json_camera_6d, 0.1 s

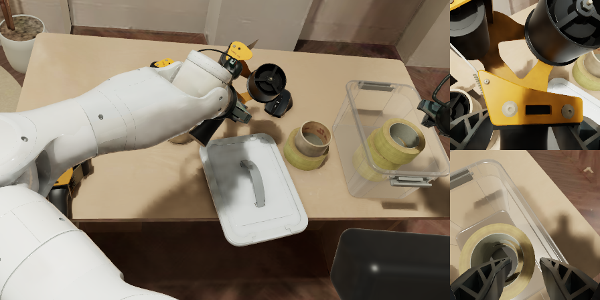R 483 -49 930, 6 18 98, 88 45 -14, 36. L 0 -98 881, 19 0 98, 82 55 -16, 46. Camera 853, 17 -56 -81
{"right": {"position": [0.483, -0.049, 0.930], "rotation": [0.470, -0.874, 0.126, 0.880, 0.454, -0.139], "gripper": 0.036}, "left": {"position": [0.000, -0.098, 0.881], "rotation": [0.539, -0.835, -0.109, 0.819, 0.550, -0.161], "gripper": 0.046}}

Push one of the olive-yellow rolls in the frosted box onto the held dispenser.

{"right": {"position": [0.486, -0.044, 0.936], "rotation": [0.490, -0.862, 0.131, 0.869, 0.471, -0.152], "gripper": 0.036}, "left": {"position": [0.000, -0.098, 0.881], "rotation": [0.539, -0.835, -0.109, 0.819, 0.550, -0.161], "gripper": 0.001}}
